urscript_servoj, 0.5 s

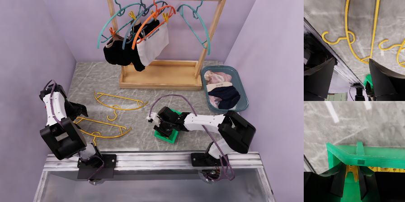R joints 54 86 39 -15 -9 -11, 157 -54 27, 15 47 -87, 93 -36 -4, 23. L joints 31 81 65 -76 0 -40, 183 386 138, -1 -1 -100, 94 -33 -1, 69. Camera -192 22 954, 52 -2 -85, -2 -100 1
servoj([0.9348, 1.4948, 0.6782, -0.2678, -0.1606, -0.1990]) # right
rq_move(188) # right
servoj([0.5331, 1.4117, 1.1392, -1.3227, -0.0046, -0.7054]) # left
rq_move(49) # left

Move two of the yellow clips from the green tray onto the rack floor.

servoj([0.7707, 1.3384, 1.0177, -0.7234, -0.1708, -0.2375]) # right
rq_move(196) # right
rq_move(48) # left
